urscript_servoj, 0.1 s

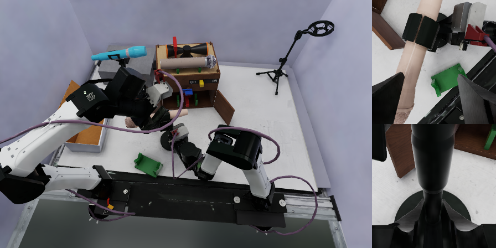R joints 68 120 34 79 35 4, 251 63 55, 84 54 -10, 54 -84 1, 17. L joints -44 63 75 -59 2 6, 193 116 263, 46 -49 -74, -76 -64 -5, 64. Camera -188 -13 849, 53 2 -85, 7 -100 2
servoj([1.1850, 2.0931, 0.5910, 1.3724, 0.6193, 0.0650]) # right
rq_move(205) # right
servoj([-0.7672, 1.1072, 1.3112, -1.0308, 0.0326, 0.1042]) # left
rq_move(64) # left

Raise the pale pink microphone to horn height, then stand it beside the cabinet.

servoj([1.1817, 2.0739, 0.5898, 1.3446, 0.6336, 0.0769]) # right
rq_move(255) # right
servoj([-0.6388, 1.1871, 1.3627, -1.0204, 0.2456, 0.4020]) # left
rq_move(63) # left
